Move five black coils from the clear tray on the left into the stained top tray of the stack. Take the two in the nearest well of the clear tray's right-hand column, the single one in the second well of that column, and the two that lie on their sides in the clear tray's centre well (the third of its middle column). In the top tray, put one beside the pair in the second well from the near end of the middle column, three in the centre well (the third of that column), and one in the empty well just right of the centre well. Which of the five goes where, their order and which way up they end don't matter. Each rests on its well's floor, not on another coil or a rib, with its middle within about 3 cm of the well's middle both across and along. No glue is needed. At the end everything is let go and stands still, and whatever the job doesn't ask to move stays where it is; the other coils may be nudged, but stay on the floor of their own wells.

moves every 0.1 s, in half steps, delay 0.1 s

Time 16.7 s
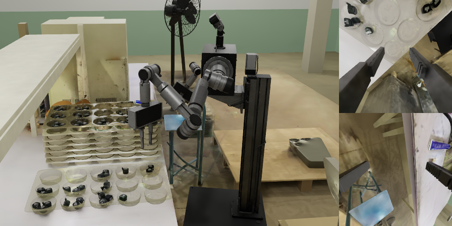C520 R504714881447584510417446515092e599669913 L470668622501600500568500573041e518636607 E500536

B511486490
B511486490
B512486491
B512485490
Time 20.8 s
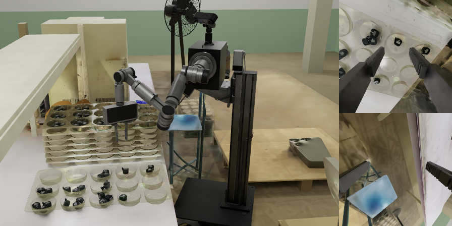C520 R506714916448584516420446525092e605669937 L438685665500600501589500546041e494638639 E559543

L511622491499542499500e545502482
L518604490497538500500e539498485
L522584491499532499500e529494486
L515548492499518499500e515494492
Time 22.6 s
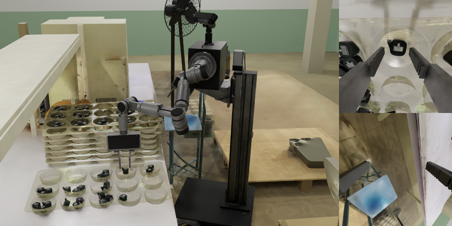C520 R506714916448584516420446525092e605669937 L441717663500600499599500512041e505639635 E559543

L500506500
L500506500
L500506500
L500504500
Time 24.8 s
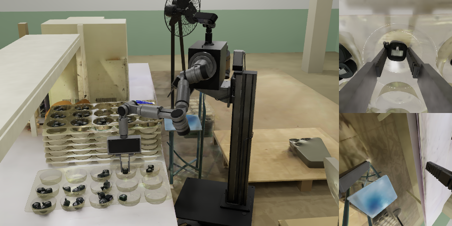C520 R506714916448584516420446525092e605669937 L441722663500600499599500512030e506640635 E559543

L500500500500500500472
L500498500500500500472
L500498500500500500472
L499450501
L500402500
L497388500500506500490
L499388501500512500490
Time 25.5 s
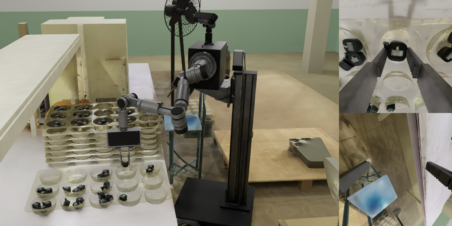C520 R506714916448584516420446525092e605669937 L442710662500600499599500511029e505637635 E559543

L497386503500514500490
L497388506500514500490
L491388516501512501490
L485390524501512501490
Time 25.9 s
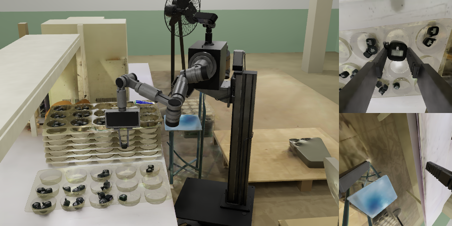C520 R506714916448584516420446525092e605669937 L441685664501600500600499501029e500625634 E559543

L477400544499514501490
L469412562499512501490
L464422570500512500490
L461430576499512499490
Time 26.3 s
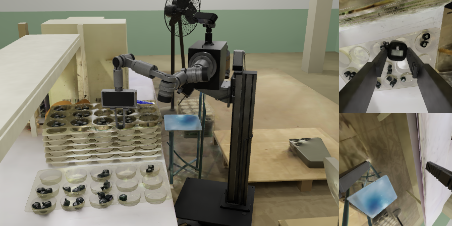C520 R506714916448584516420446525092e605669937 L436665675499600501600501491029e493597636 E559543

L477464544497506500490
L495492509
hold
hold
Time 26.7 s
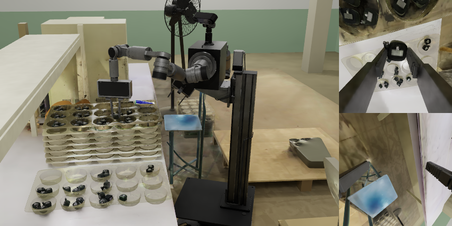C520 R507714917448584517420446525092e606669936 L431658684499600500599501487029e489578645 E559543

hold
L496498499e499498501
L486490495496502502490e493496507
L470482491490504505490e483492515
L456476492488504507490e475490523
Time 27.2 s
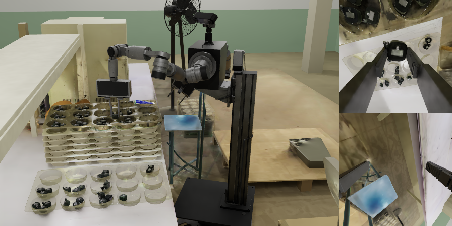C520 R507714917448584517420446525092e606669936 L429657683498600498599501486029e487577647 E559543

L448472497486506509490e468492531
L442472509485508508490e460494537
L440474523485512508490e452500545
L439478539487514507490e446508548
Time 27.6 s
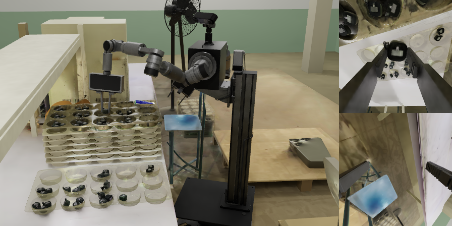C520 R507714917448584517420446525092e605669937 L416650683491599487598506480029e480576654 E559543

L442486558493514504490e442518553
L450500577497518500490e439530556
L460514586500518497490e440540558
L472528591504516496490e444548557
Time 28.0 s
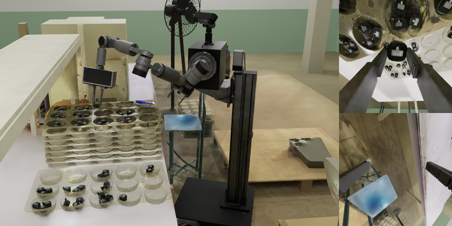C520 R507714917448584516420446525092e605669937 L404648697486598485595509469029e468581665 E559543

L484538592507516493490e449556554
L496546589510514487490e455562551
L505550582511510486490e463562548
L513548570511508486490e473556538
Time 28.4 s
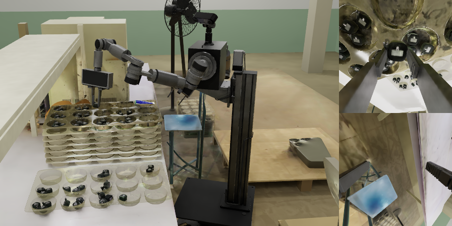C520 R507714917448584517420446525092e605669937 L401655717491599492591505459029e457592676 E559543

L516542556510506487490e480550530
L514534541507504490490e486538520
L509520522505502494490e493522510
L504508507e499508501
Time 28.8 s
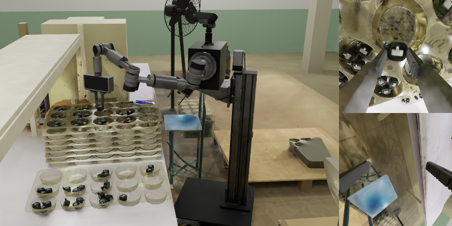C520 R507714917448584517420446525092e606669937 L404663728499600499590500456029e453602683 E559543

hold
hold
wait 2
L500508500
L500516497
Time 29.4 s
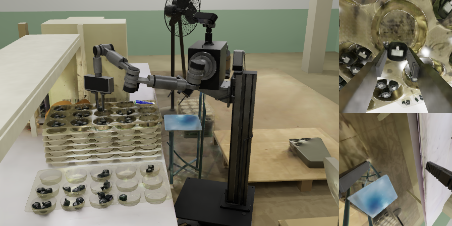C520 R507714917448584517420446525092e606669936 L404664728500600500589500455029e453603683 E559543

L500512497
L501512499
L500514500
L500514500
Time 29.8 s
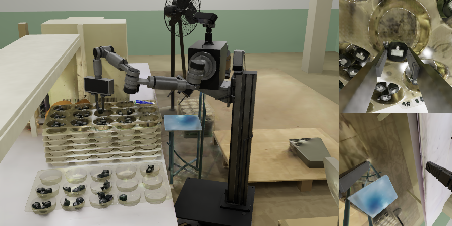C520 R507714917448584517420446525092e606669936 L404667728500600500589500455029e453605682 E559543

L500512500
L500510500
L500508500
L500508500
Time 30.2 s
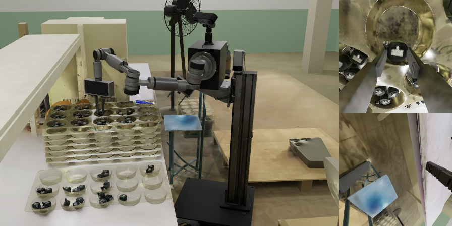C520 R507714917448584517420446525092e606669936 L404670728500600500589500455029e453606682 E559543

L500508500
L500506500
L500506500
L499506499
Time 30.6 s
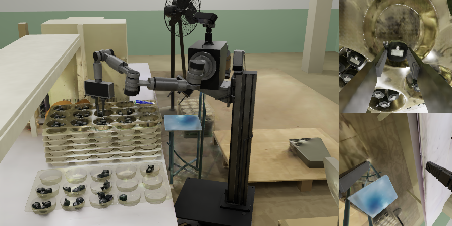C520 R507714917448584517420446525092e606669936 L404672728500600500589500455029e453607681 E559543

L500504500
L500504500
L500504500
L500504500
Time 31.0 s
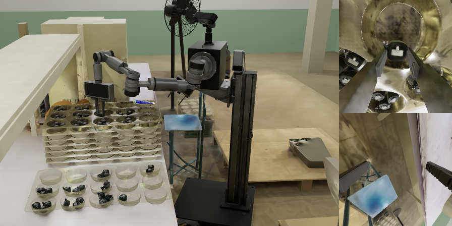C520 R507714917448584517420446525092e606669936 L404673728500600500589500455029e453608681 E559543

L500504500
L500504500
L500504500
L499504499
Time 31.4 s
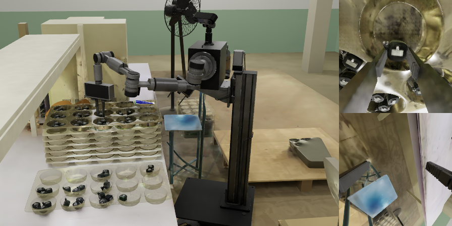C520 R507714917448584517420446525092e606669936 L404674728500600500589500455029e453608681 E559543

L499502499
L500502500
L500504500
hold
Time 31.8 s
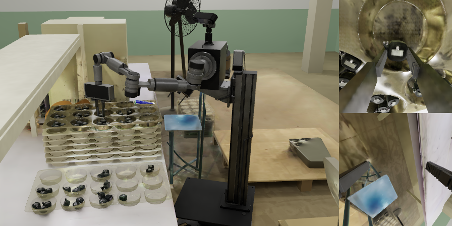C520 R507714917448584517420446525092e606669936 L404675728500600500590500455029e453608681 E559543

hold
hold
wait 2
L500500500500500500514
L500500500500500500506
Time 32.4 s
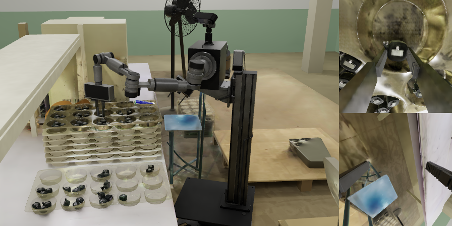C520 R507714917448584517420446525092e606669936 L404675728500600500590500455031e453609681 E559543

hold
hold
hold
hold
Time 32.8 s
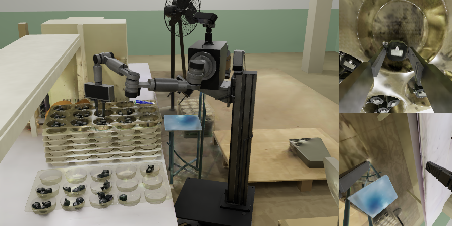C520 R507714917448584517420446525092e606669936 L404675728500600500590500455036e453608681 E559543

hold
L500456500
L500414500
L526414475
L555430450
L533462465
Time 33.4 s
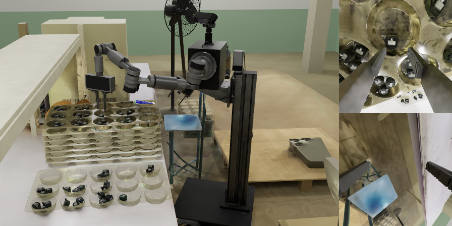C520 R507714917448584517420446525092e606669936 L408661724499600499589500455036e454603679 E559543

L507492490
hold
hold
hold
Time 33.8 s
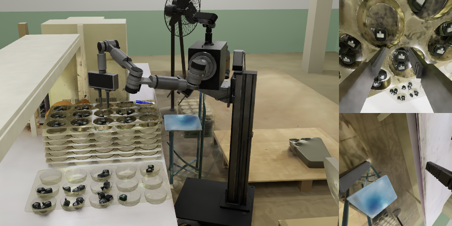C520 R506714916448584516420446525092e605669937 L411658720499600500590501456036e457602673 E559543

hold
L504498490e504498493
L513496463499496501500e516498468
L528494430499490501500e534498438
L545496405499486501500e553502415
L562502393497482503500e569510403
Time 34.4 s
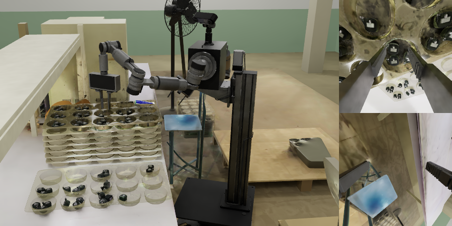C520 R507714917448584517420446525092e606669937 L415658711499600499591501460036e462602665 E559543

L580512391499480501500e584518398
L596520398500482500500e597526402
L602528412501482499500e602534415
L600532432503484500500e600538429
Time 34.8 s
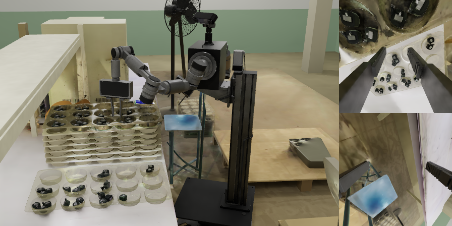C520 R507714917448584517420446525092e606669937 L434661688498600497596501473036e480606645 E559543

L590530453504486498500e587538448
L573526469504490498500e568532465
L542516485e541518483
L515504495e514506494
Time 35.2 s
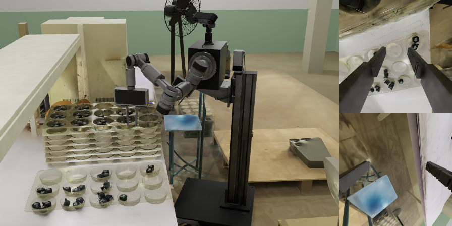C520 R506714916448584516420446525092e605669937 L451667679499600500598501481036e497614634 E559543

hold
hold
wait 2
L501512493500498500500e507504498
L504548476e529516489
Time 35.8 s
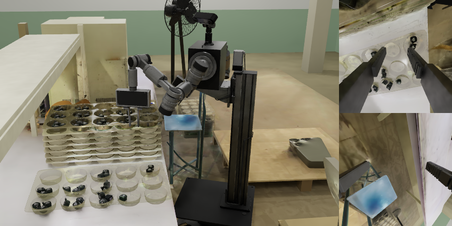C520 R506714916448584516420446525092e605669937 L453668678499600500598501482036e500615633 E559543

L512592456499500499500e555528483
L528624441496502499500e579536481
L548638441496506499500e593542483
L562630451500512500500e600540490
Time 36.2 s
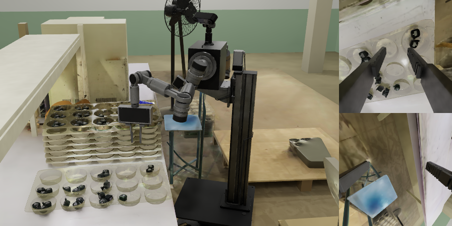C520 R506714917448584516420446525092e605669937 L457690669500600498598499480036e512621630 E559543

L568614468503514500500e597532496
L562588484503512500500e576522500
L541550495503508500500e545510501
L516518498e518502501
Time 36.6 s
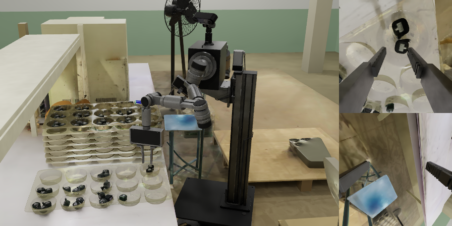C520 R506714916448584516420446525092e605669937 L470712663500600500596500471036e530627629 E559543

hold
hold
hold
hold
L498504496500500500506
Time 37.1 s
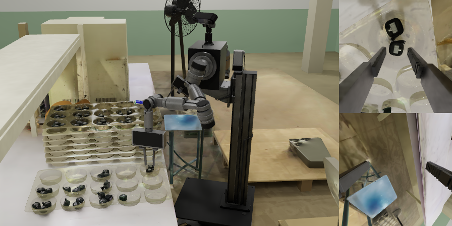C520 R506714916448584516420446525092e605669937 L472714662500600500596500470036e532628629 E559543

L497510492500500500506
L497510494
L497510497
L499512499
